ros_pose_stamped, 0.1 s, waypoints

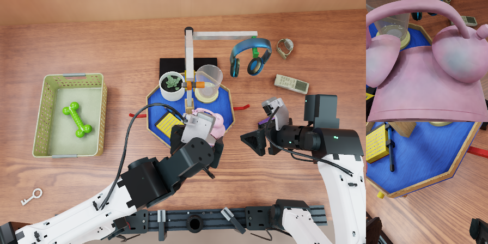R 226 -158 200, 31 63 -71, 47 -75 -46, 81. L 215 -22 244, 65 -46 -60, -46 -87 17, 84. Camera 33 31 895, 32 0 -95, -2 -100 -1
right_pose: {position: {x: 0.2263, y: -0.1584, z: 0.1998}, orientation: {x: -0.906, y: -0.183, z: -0.232, w: 0.302}}
right_gripper: {position: 0.0805}
left_pose: {position: {x: 0.2147, y: -0.0219, z: 0.2436}, orientation: {x: 0.877, y: -0.178, z: 0.410, w: 0.179}}
left_gripper: {position: 0.0838}

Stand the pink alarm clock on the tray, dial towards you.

right_pose: {position: {x: 0.2288, y: -0.2045, z: 0.1744}, orientation: {x: -0.928, y: -0.213, z: -0.224, w: 0.206}}
right_gripper: {position: 0.0801}
left_pose: {position: {x: 0.2316, y: -0.0304, z: 0.2471}, orientation: {x: 0.884, y: -0.104, z: 0.447, w: 0.091}}
left_gripper: {position: 0.0431}
